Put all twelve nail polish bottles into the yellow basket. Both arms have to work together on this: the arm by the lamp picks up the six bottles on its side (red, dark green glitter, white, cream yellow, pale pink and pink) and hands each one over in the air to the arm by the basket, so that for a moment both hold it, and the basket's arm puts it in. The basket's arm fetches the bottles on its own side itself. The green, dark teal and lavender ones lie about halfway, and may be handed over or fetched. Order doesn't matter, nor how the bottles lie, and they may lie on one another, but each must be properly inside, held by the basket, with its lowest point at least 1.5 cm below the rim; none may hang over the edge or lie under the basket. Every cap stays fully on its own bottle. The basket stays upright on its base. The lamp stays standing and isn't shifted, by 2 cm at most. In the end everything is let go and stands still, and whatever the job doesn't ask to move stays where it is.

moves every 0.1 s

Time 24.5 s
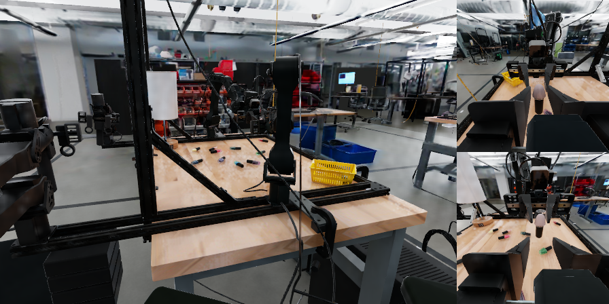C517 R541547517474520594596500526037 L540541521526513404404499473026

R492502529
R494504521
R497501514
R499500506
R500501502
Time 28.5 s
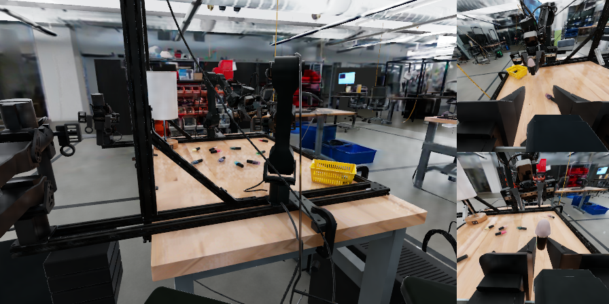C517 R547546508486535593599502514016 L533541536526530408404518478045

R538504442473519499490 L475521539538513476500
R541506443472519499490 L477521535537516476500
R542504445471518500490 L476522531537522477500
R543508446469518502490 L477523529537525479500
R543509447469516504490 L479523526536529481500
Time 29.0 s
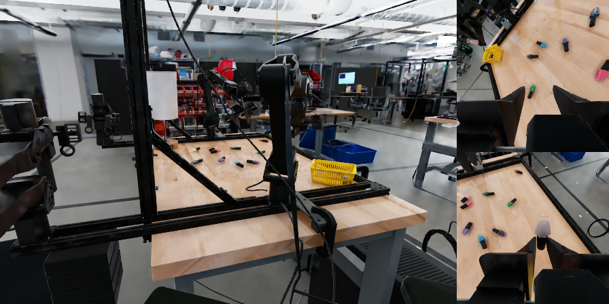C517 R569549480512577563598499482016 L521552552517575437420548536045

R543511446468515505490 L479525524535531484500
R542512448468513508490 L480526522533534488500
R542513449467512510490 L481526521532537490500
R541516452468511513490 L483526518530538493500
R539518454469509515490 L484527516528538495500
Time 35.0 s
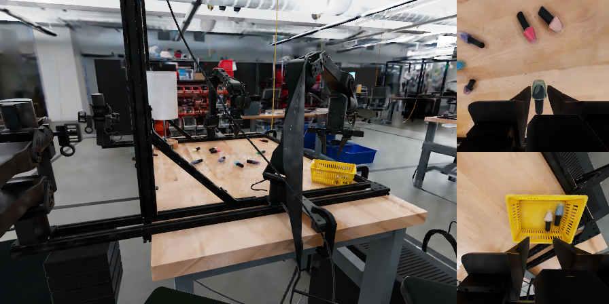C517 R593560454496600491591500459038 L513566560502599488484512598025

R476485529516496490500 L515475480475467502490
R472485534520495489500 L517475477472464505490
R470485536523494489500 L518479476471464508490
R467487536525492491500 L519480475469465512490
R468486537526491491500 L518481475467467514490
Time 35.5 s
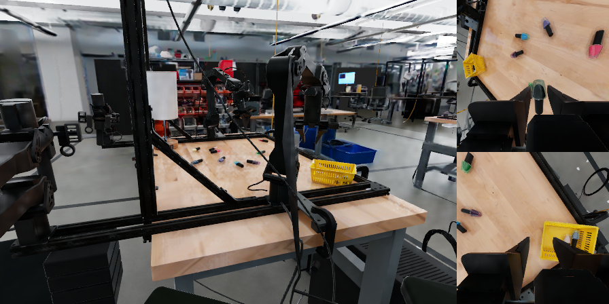C517 R578553471511595530595499469038 L522555548514583446431547554025

R467488537526490492500 L519482474466471516490
R468489537527490493500 L519482474465473518490
R468489537527489495500 L520482473464477521490
R468489538528487496500 L520481472463480522490
R467491537527485497500 L519483472465485523490
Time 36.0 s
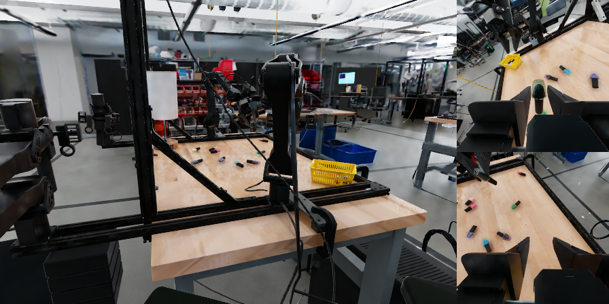C517 R561549489508569572599501488038 L533547534525544414406534490025

R468491537526485498500 L517484471466489523490
R469493538525484499500 L514487474472494520490
R469493539526483500500 L511490478477497516490
R471496539524483500500 L507493484486499509490
R474497540523484501500 L504494488493500504490
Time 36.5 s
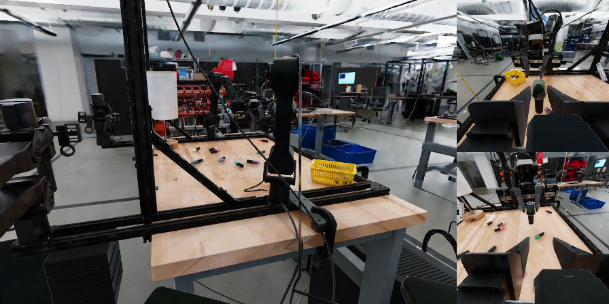C517 R544546510481529594598501519038 L539541523527513405404501473025

R479500538516488501500 L502497494
R484504535509492500500 L501498498
R492504530504497500500
R495504525
R496502517
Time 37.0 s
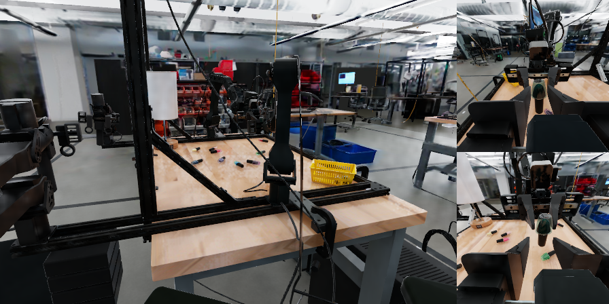C517 R539548523474520594596500527038 L540541522527512405404501473025

R498502511
R500501505
R501502501
hold
hold
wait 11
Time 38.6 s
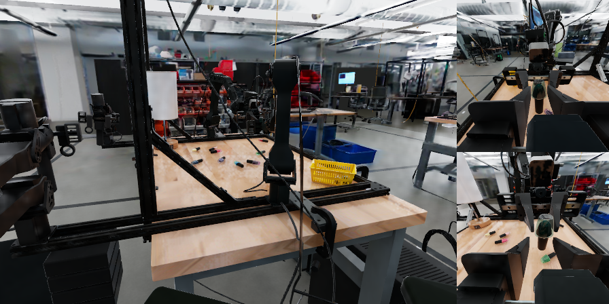C517 R538548525474520594596500527038 L540541522527512405404501473025

R500499501500500500462
R502500501500500500462
R501499501500500500475
R501500500500500500485
R500500500500500500485
R500500501500500500485
R500503500
hold
hold
hold
hold
hold
hold
L500498499
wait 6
L500499500499500500521
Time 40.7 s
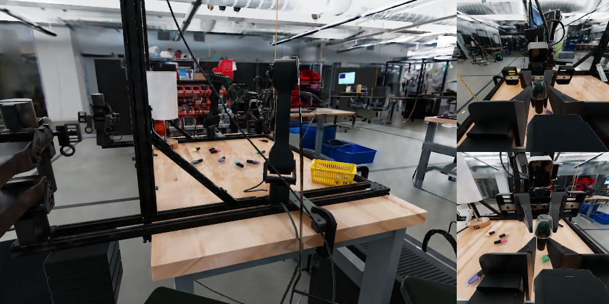C517 R539548525474520594596500526016 L540541522527513405404501473026

R501499500 L500500500500500500521
L500499500500500500519
hold
R502499494 L499501507
R503498488 L498499514
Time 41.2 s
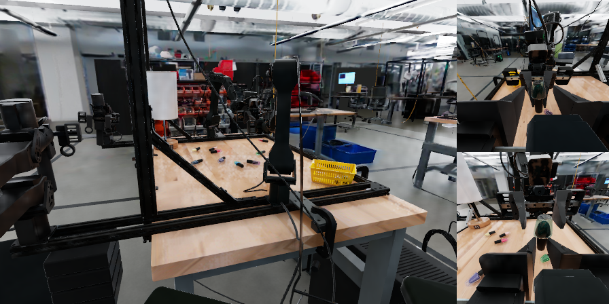C517 R539548524474521594597501526016 L539540523527512404404501473046

R509496475496503500490 L491502524503499510500
R513495465493506499490 L485503531505499520500
R524499453485512499490 L477510533510496535500
R532501447478516499490 L471514531513493544500
R538504445473518500490 L467517526516489548500
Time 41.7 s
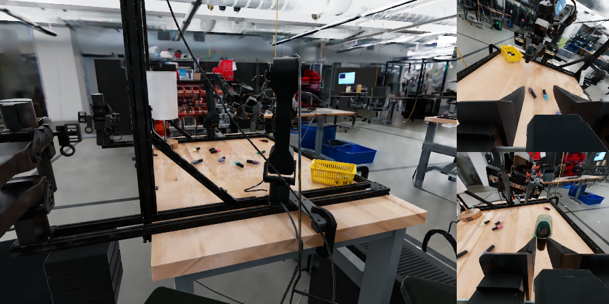C517 R550547504491544589600504508016 L528543537522536409417458463046

R539506446471518500490 L465517523518486547500
R540506448470517501490 L465519520521483544500
R541506449469517502490 L465522518523480542500
R542507450469516504490 L464523517525476538500
R541510451468515506490 L463525516527473535500
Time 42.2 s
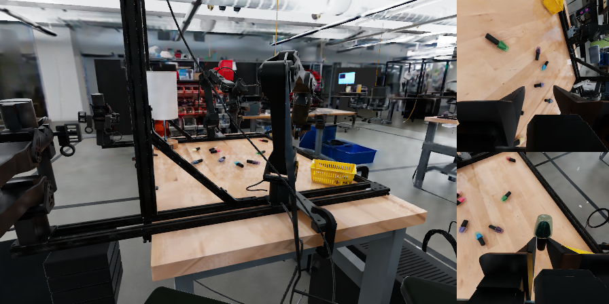C517 R572550479511584554597501478016 L511552546508576435480438424046

R542514451467513508490 L464527515529470530500
R540514453467511509490 L465527514531468525500
R539517456468510512490 L465529512531467518500
R537518459469509513490 L467531511532466513500
R529519468474507513490 L474530509528471507500
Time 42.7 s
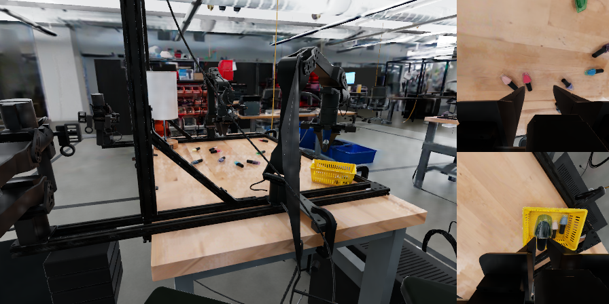C517 R591558457500600499592500460016 L494565551500599484545486412046

R521519476479505512490 L481527507523477502500
R512516488488503507490 L490521505514487500500
R506513494494501504490 L496516503508492500500
R502507498 L499509502503497500500
R501503499 L500503502
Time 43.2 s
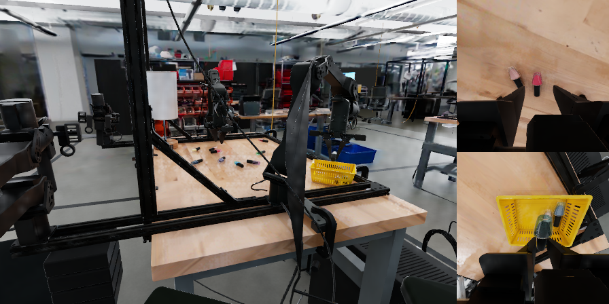C517 R596564453490598482590502457016 L490573552500600502560502420046

L500501502
L500501502
hold
hold
L499501501
L500501501
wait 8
R500507500 L500505500500501500500
R500515500 L499512500501502500500
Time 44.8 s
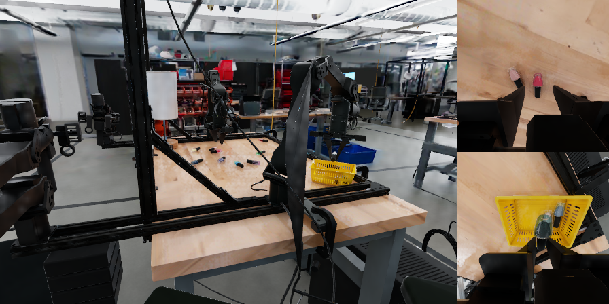C517 R596566453490598483590501457016 L490575552500600502560502420046

R499526499 L499519500
R499533499499501500490 L500523499500503500500
R499531501 L500522499
R499525501 L500518500
R501516500 L501512500
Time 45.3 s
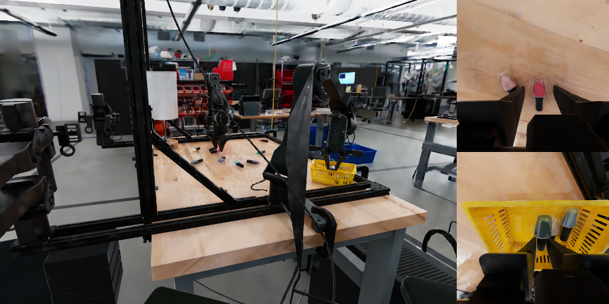C517 R596579453490598482590501457016 L490584552500600503557502418046

R500511499 L500507500
R500505500 L500503500
R499502500
hold
hold
hold
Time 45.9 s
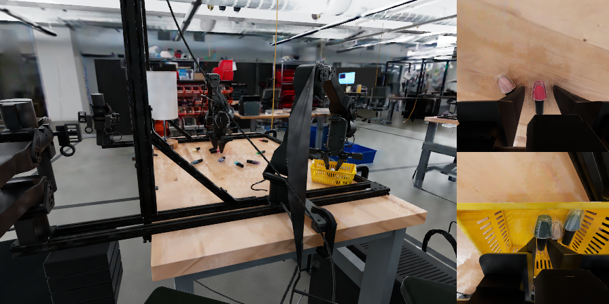C517 R596581452490598482590501457016 L490586552500600503557503418046

R499500499500500501514 L500499500500499500460
R500500499500500500509 L500499499500500500460
R500500500500500500507 L500499499500500500467
L500500500500500500476
R499491501 L500493499500500500476
